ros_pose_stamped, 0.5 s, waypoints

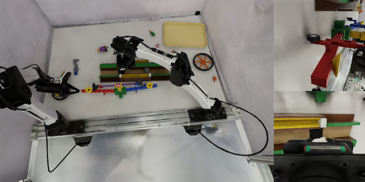R 317 60 80, 6 30 -95, 3 95 31, 35. L 199 329 74, -3 -86 -50, -2 -50 87, 0. Camera -145 5 885, 36 -2 -93, -9 -100 -2
right_pose: {position: {x: 0.3172, y: 0.0597, z: 0.0796}, orientation: {x: 0.020, y: 0.987, z: 0.154, w: 0.026}}
right_gripper: {position: 0.0354}
left_pose: {position: {x: 0.1995, y: 0.3289, z: 0.0744}, orientation: {x: 0.866, y: -0.015, z: -0.008, w: 0.499}}
left_gripper: {position: 0.0000}

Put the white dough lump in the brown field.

right_pose: {position: {x: 0.3190, y: 0.0696, z: 0.0731}, orientation: {x: 0.028, y: 0.985, z: 0.169, w: 0.035}}
right_gripper: {position: 0.0327}
left_pose: {position: {x: 0.1994, y: 0.3289, z: 0.0744}, orientation: {x: 0.866, y: -0.015, z: -0.008, w: 0.499}}
